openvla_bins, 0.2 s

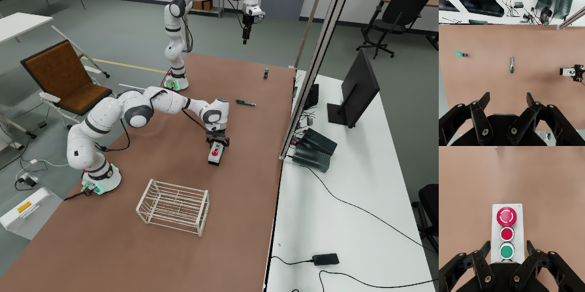R -15 21 1382, -9 81 58, -96 -22 15, 88. L 181 -713 1411, -2 67 74, -30 70 -65, 88. Camera 1130, 1 -64 -77

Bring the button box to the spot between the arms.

128 130 129 128 128 128 255 128 128 128 128 128 128 255
